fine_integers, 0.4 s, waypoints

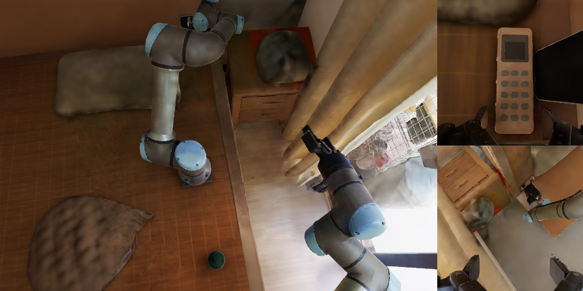R 376 243 514, 6 91 -42, -72 33 61, 87. L 165 1053 23, -21 1 -98, 8 100 0, 71. Camera 29 -19 1284, 8 35 -93, 98 -22 0
37612,24337,51413,-8716,21425,13296,8742,16515,105280,2305,-1124,-29252,-89,7061

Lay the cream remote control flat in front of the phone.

37677,24412,51380,-8690,21433,13277,8739,17979,104956,10305,-1284,-29268,-106,7017
